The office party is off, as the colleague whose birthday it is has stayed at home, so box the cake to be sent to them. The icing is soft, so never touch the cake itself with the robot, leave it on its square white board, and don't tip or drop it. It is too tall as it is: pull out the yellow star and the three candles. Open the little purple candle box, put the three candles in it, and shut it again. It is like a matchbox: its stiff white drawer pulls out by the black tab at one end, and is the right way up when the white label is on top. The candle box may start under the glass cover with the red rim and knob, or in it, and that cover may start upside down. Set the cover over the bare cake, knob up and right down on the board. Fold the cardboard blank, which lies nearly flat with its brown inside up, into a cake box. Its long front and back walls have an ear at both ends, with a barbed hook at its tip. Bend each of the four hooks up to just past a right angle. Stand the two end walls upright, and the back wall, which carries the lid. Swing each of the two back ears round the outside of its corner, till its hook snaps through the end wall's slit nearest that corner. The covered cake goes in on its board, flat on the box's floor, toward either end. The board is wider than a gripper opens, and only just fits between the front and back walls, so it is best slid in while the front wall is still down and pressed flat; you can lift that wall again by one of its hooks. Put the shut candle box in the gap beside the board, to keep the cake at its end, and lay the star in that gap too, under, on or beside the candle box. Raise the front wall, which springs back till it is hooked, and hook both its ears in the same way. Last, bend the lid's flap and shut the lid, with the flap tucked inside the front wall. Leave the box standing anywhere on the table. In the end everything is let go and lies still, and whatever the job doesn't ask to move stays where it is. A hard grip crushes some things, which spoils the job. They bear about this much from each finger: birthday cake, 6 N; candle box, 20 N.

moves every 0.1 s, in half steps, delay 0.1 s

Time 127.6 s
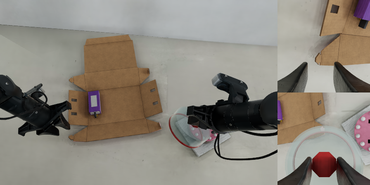C559 R535639310459586530590544498030 L441661314541591496587462532031

R556552541526486457490 L497504506504504504500
R539536530519492470490 L498504504
R535532529517492472490 L498504504
R533530527518492474490 L498504502
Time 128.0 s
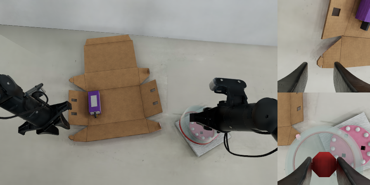C559 R543645315473589536596525509030 L441662315540592496588463530031

R533532529518492474490
R524522524514494481490
R520518520514496483490
R516516519513496485490
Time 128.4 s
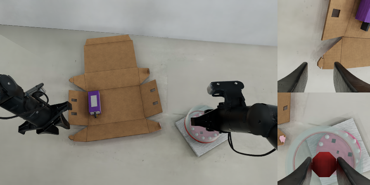C559 R547650317482590540598514514030 L441662315539592496588464529031

R516518519513496485490
R516518519511498487490
R514516517513498489490
R514516517513498489490
